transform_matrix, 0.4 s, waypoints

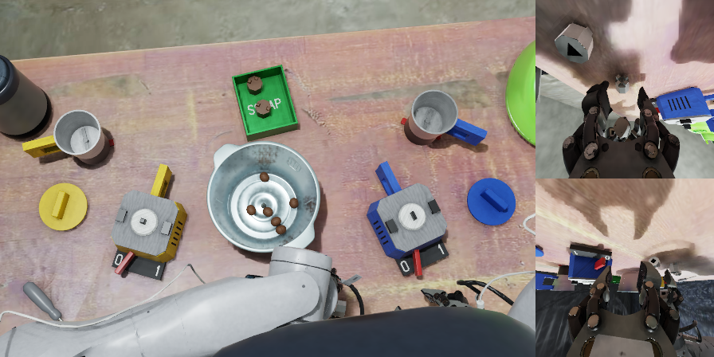R 194 -205 63, 37 32 -87, -65 76 0, 45. L 211 -75 43, -7 -25 -96, 96 -27 0, 45. Camera 194 27 1082, 22 -2 -98, -9 -100 0
right matrix: -0.660 -0.652 0.374 0.194 -0.568 0.758 0.320 -0.205 -0.492 -0.001 -0.871 0.063; gripper: 0.045
left matrix: 0.257 0.964 -0.070 0.211 0.930 -0.267 -0.255 -0.075 -0.264 0.001 -0.965 0.043; gripper: 0.045

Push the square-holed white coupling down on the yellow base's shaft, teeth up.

right matrix: -0.658 -0.652 0.375 0.194 -0.569 0.758 0.320 -0.205 -0.493 -0.003 -0.870 0.063; gripper: 0.046
left matrix: 0.260 0.963 -0.074 0.207 0.930 -0.270 -0.251 -0.077 -0.262 -0.003 -0.965 0.019; gripper: 0.046
